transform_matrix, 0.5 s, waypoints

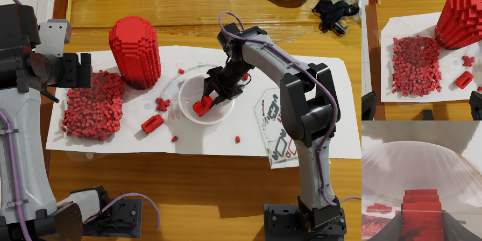R 329 -13 45, -34 46 -82, -78 -62 -3, 32. L 282 315 305, 47 -2 -88, -1 -100 2, 90. Camera -47 50 933, 33 2 -94, 4 -100 -1
right matrix: 0.522 -0.781 -0.343 0.329 -0.629 -0.624 0.462 -0.013 -0.575 -0.025 -0.818 0.045; gripper: 0.032
left matrix: 0.881 -0.013 0.473 0.282 -0.003 -1.000 -0.022 0.315 0.474 0.018 -0.881 0.305; gripper: 0.090

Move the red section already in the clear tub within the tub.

right matrix: 0.496 -0.786 -0.368 0.320 -0.643 -0.618 0.452 -0.020 -0.583 0.013 -0.813 0.046; gripper: 0.000
